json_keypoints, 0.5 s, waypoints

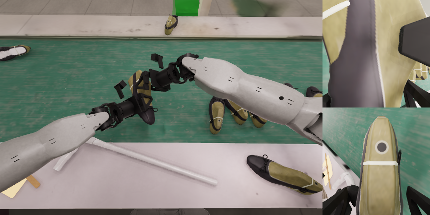R 593 125 175, 15 74 -66, 39 -66 -65, 76. L 549 125 134, 65 -59 -48, -12 -70 70, 66. Base. Head 0 57. Camera 161 62 679, 55 -1 -84, 0 -100 1
{"right": {"points": [575.4, 36.2, 254.4, 574.6, 156.1, 206.1, 611.9, 93.3, 144.3]}, "left": {"points": [470.2, 196.0, 190.8, 543.4, 95.1, 163.9, 553.8, 155.5, 103.5]}, "base": [0.0, 0.0, 0.000], "head": [0.000, 0.996]}

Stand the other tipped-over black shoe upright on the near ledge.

{"right": {"points": [577.5, 35.0, 252.6, 590.1, 133.1, 183.0, 602.2, 112.4, 163.0]}, "left": {"points": [470.9, 196.3, 191.2, 546.9, 110.0, 150.2, 552.4, 141.7, 118.5]}}
